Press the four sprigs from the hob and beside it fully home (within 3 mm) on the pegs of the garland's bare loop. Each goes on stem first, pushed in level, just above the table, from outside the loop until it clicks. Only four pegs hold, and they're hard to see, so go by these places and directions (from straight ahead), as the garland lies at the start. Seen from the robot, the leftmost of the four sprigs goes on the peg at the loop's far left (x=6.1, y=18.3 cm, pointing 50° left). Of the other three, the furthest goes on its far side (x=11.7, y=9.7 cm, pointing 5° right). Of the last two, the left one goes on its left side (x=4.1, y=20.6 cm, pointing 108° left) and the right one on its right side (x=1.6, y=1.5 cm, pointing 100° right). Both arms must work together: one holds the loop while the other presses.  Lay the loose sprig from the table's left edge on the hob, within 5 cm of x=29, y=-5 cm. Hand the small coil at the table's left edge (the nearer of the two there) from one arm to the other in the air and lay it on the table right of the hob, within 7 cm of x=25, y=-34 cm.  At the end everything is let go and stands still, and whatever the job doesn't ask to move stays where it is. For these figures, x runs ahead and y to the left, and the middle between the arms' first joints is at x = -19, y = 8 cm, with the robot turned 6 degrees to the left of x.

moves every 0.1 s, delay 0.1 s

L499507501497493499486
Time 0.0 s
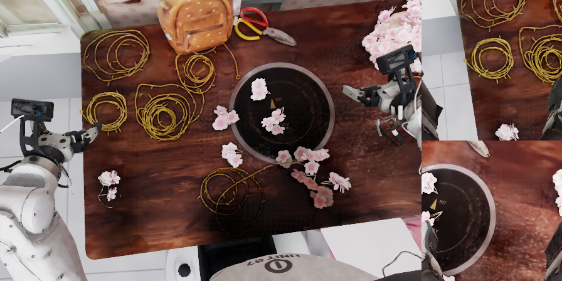C580 R595686324465558574591503540121e638660203 L423683297508559580600497492120e447672179

L498514503495486498486
L503519507493481497466
L503523508491476496473
L505525509491475496460
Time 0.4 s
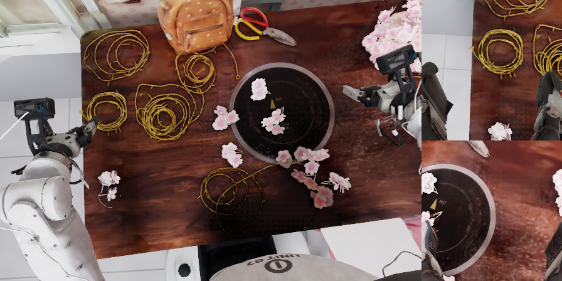C580 R595686324465558574591503540121e638660203 L420690297490567574598496518091e453674183

L504526509491475496473
L505526510492475494475
L505526510493475493487
L504526510493474491493
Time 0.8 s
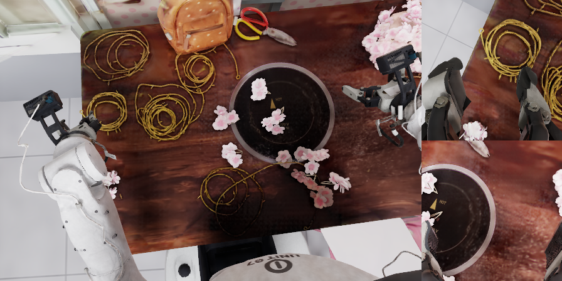C580 R595686324465558574591503540121e638660203 L420701299468577555583495555052e463675194

L503526510494474490500
L502526510495474491500
L501527508494474491500
L502520507495481492500
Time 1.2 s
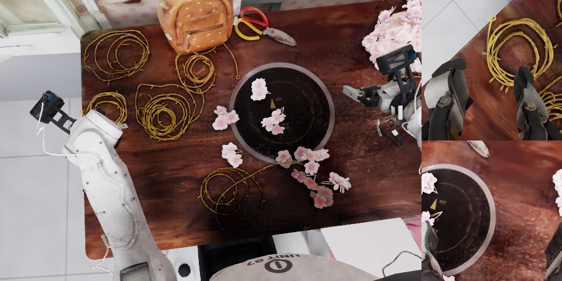C580 R595686324465558574591503540121e638660203 L420713301460586533554493584048e470673207

L502512507497488495500
L500505504499494498500
L501501502e508497506
Le507498504
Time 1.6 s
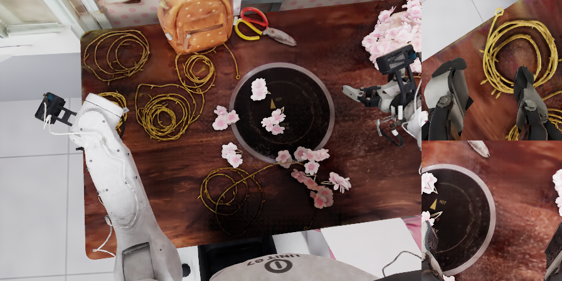C580 R595686324465558574591503540121e638660203 L420718303461589524541494591048e471670215

L501499502
L499498502
L500498502
hold
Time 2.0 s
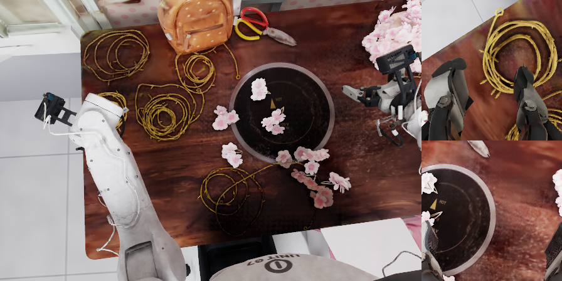C580 R595686324465558574591503540121e638660203 L421718303461589524540493591048e473670216

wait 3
L500506500
L500512500
L501518499
L501520498
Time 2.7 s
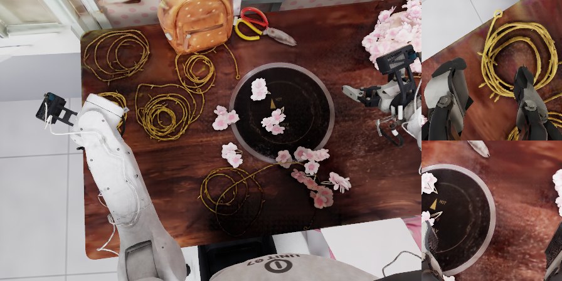C580 R595686324465558574591503540121e638660203 L420720304461589525540493591048e473669216

L501516497
L501514497
L501514497
L501513497
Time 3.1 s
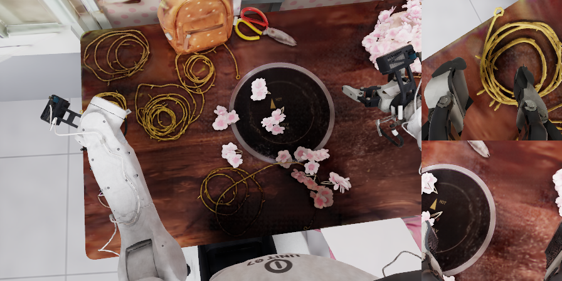C580 R595686324465558574591503540121e638660203 L420725304461589525540492591048e473669216

L501511497
L501511497
L501507497
L501507497
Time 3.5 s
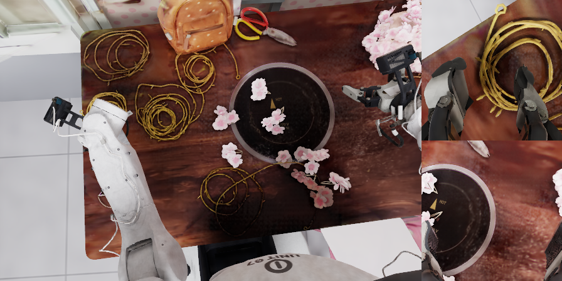C580 R595686324465558574591503540121e638660203 L420728304461589524540493591048e473669216

L501509498
L501509497
L501505498
L500503498
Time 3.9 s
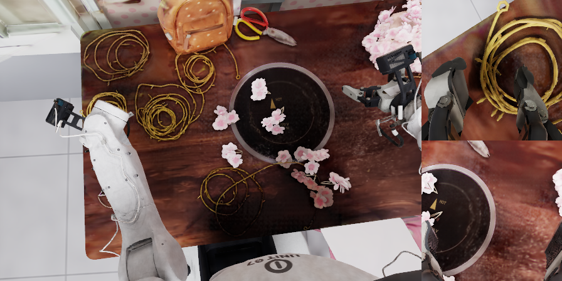C580 R595686324465558574591503540121e638660203 L420731304461589524540493591048e473669216

L501502498500500500460
L501502498500500500460
L501502498500500499466
L500502498500500500485
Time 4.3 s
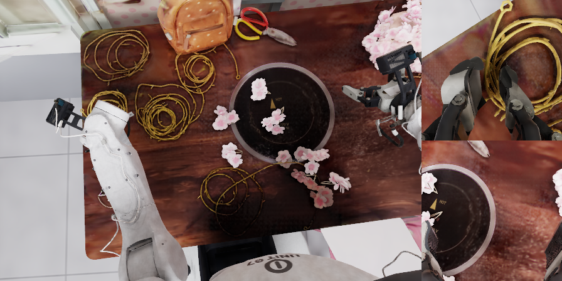C580 R595686324465558574591503540121e638660203 L420731304461589525540492591016e474669216

L500502498499500500486
L500502498499500500486
L501502498
L501502499
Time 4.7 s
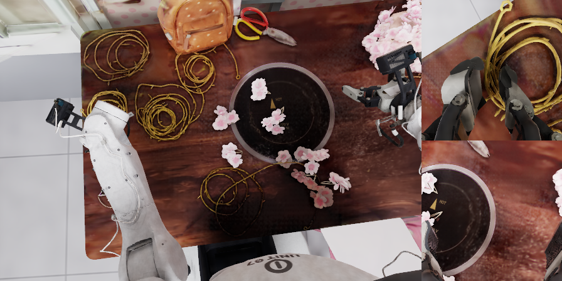C580 R595686324465558574591503540121e638660203 L420731304461589525541493591015e474669216

L500502499
L500502499
L501501499
L501501499
L500502499
hold
L500489499
L501477499
R485501496498503502493 L504464503501501501493
R469501491496506504493 L508457505502502501500
R448500485494507506484 L529464509504513502500
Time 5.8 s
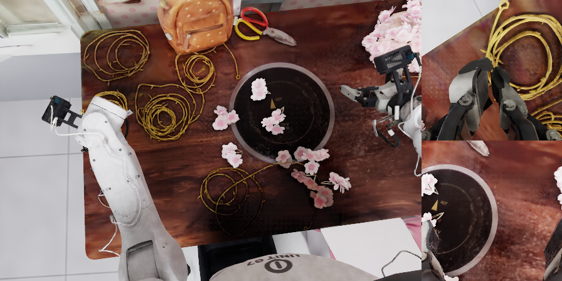C580 R593687323468559574593505536117e637661203 L422722303462590523541494591000e474670215

R500500500500500500487 L500500500500500500500
R500500500500500500492 L500500500500500500500
R505504499497507499500 L498490503501503502500
R486500496 L505488507503503501500
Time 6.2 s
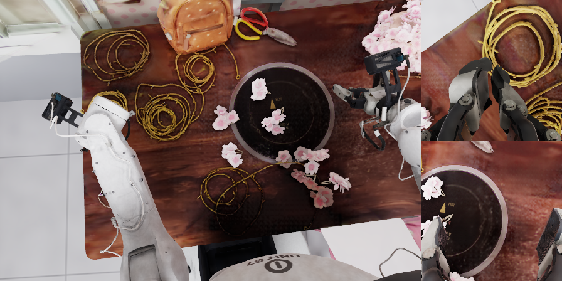C580 R588687321471561574595508531102e635663204 L425718303463589526546494589000e474670214

L501498502
L500498502
L499497502
L499497502
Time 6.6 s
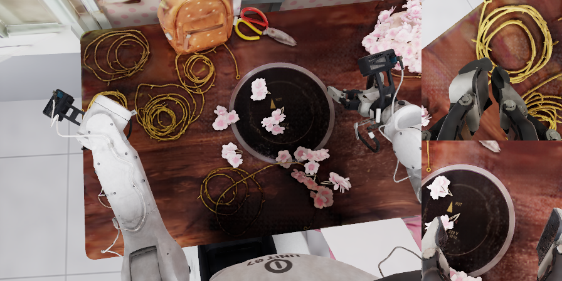C580 R586687321471561573595509531102e634663204 L426717304463589527547493588000e475670214

L499498501500500501540
L499498501500500500540
L500498502500500500540
L500499501500500500521
L500498501501500500508
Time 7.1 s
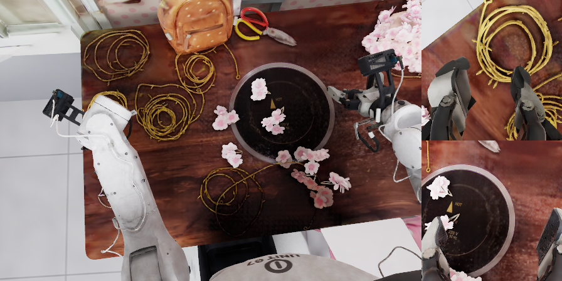C580 R586687321471561573595509531102e634663205 L426716304463589527547493588045e475670214

L500499501
hold
hold
hold
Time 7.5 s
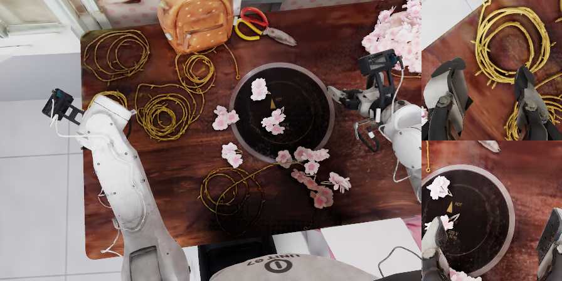C580 R586687321471561573595509531102e634664205 L426716304463589528547492588049e475670214

L497502499499496500500
L494504499498492501500
L492506501498489501500
L492507501498487500500
L495515501499492500500e510492514
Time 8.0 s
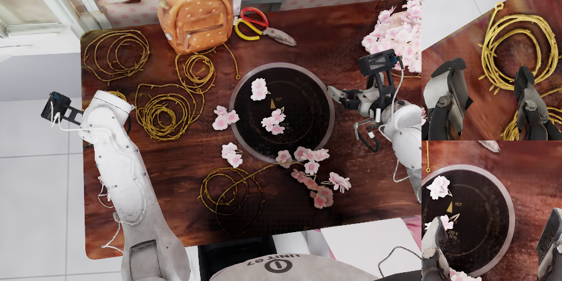C580 R586687321471561573595509531102e634664205 L423718303459589520536495593049e475669217

L498519502e511495508
L502516500
L500512501
L500511502
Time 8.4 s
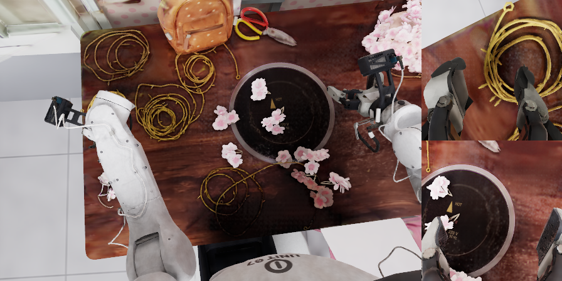C580 R586687321471561573595509531102e634664205 L422725303458589518532496595049e478667220

L500511500
L500509500
L500508501
L500505501
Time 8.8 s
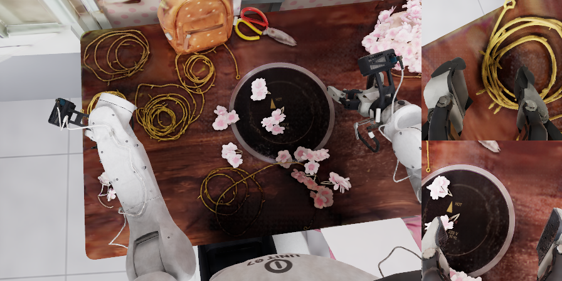C580 R586687321471561573595509531102e634664205 L422729303458589518532496595049e478667220

L499504501
L499504501
L500506501
L499504501
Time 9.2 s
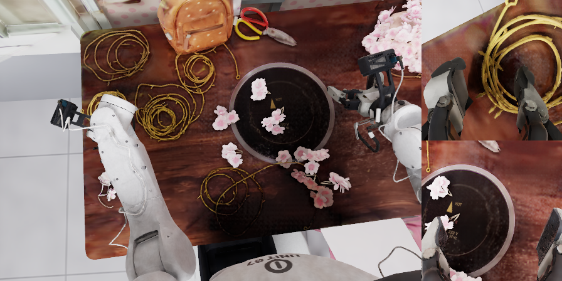C580 R586687321471561573595509531102e634664205 L422731303458589518532496595049e477667220

hold
L499498502
L499498502500500500460
L499499501500500500460
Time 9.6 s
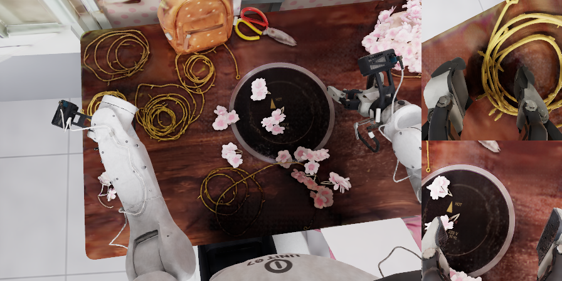C580 R586687321471561573595509531102e634664205 L422732303458589518532496595043e477667220

L499499500500500500464
L500500500500500500482
L499500500500500500482
L499500500500500500482
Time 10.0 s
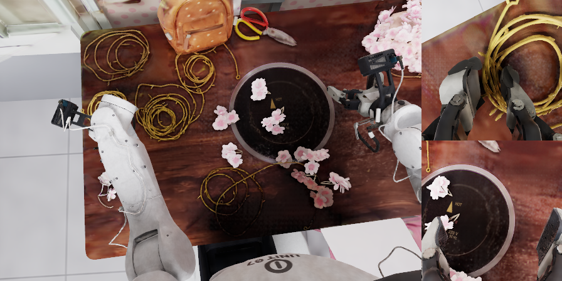C580 R586687321471561573595509531102e634664205 L422732304458589518532496595019e477667220

hold
hold
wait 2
R500500500500500500461 L501488500
R500500500500500500461 L501476500
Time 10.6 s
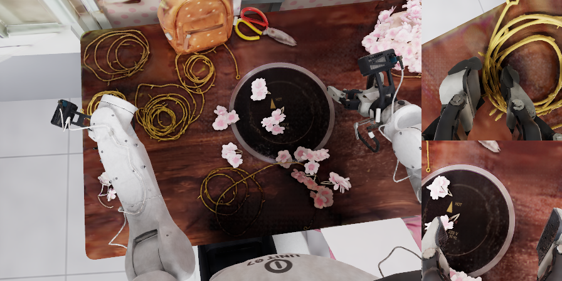C580 R586687321471561573595509531096e634664205 L422731303458589517532496595019e477667220

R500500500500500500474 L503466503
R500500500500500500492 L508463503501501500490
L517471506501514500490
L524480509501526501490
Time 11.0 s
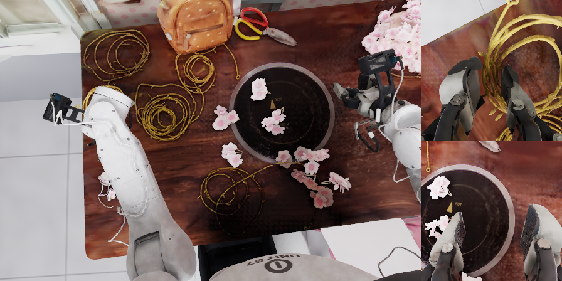C580 R586687321471561573595509531063e634664205 L424718305459589520536496593019e478667220

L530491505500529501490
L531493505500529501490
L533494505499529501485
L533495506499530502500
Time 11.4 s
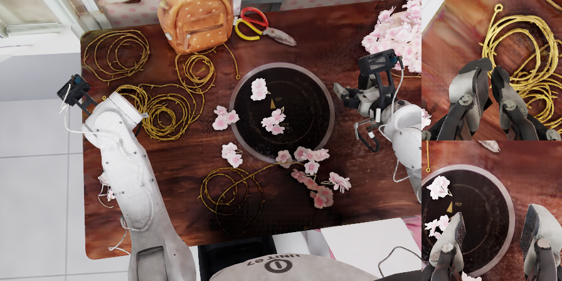C580 R586687321471561573595509531063e634664205 L436713309471589536571495570000e478670214

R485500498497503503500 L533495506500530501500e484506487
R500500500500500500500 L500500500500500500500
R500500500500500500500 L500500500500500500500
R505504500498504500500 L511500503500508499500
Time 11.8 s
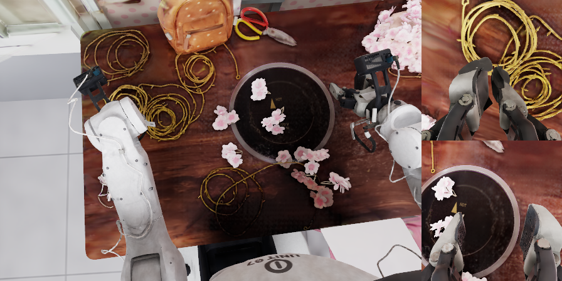C580 R584687321471562573595510529063e633664205 L443711311479589541585496552000e474671211

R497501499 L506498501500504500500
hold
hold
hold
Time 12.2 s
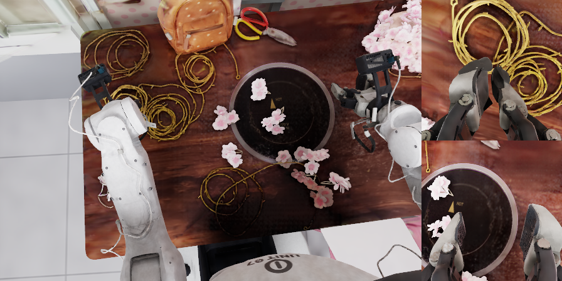C580 R585688321473563573596511527063e633664205 L445711311482589542588495548000e474671211

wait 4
L496504498500494499514
L492507497499487498510
L487512495498481497524
L484512497499477496518
L483512497499475496528
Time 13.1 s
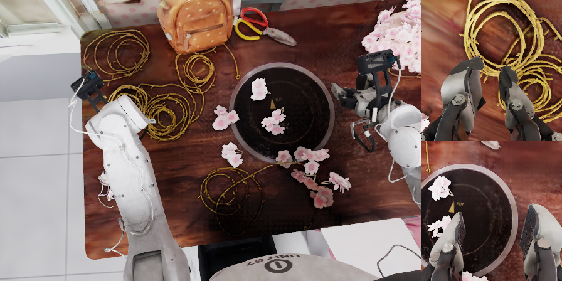C580 R585688321473563573596511527063e633664205 L441714309476590536576494565021e475671213

L484512497498475496519e497495514
L489508499499482496517e495496511
L490505500499489498509
L495502501500494499505
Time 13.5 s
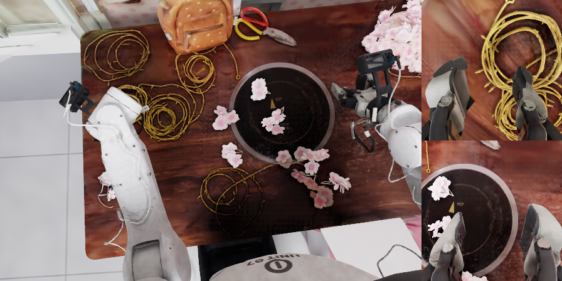C580 R585688321473563573596511527063e633664205 L435719307471592526552493585048e476669217

L499499502
L501498502
L500499502
L500499502
L500498502
hold
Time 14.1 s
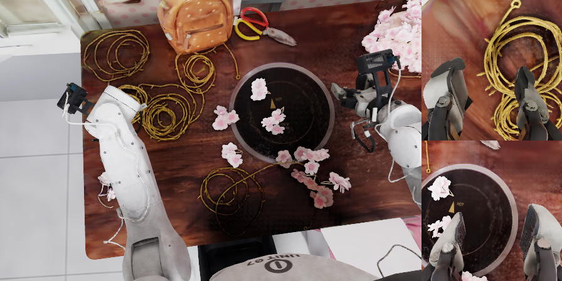C580 R585688321473563573596511527063e633664205 L434719307470592525550493587050e476668218

hold
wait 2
L501508500
L501515500501500499500
L501520499
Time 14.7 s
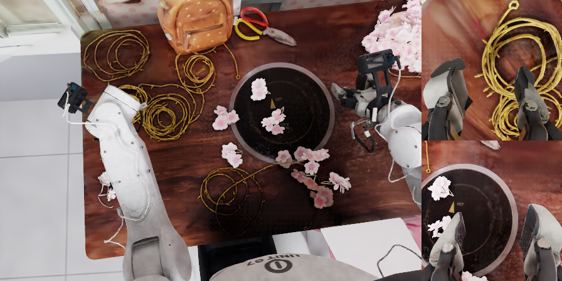C580 R585688321473563573596511527063e633664205 L434720308470592526549491587050e476668218

L500521497500501498500
L501520495
L499516495
L500511496
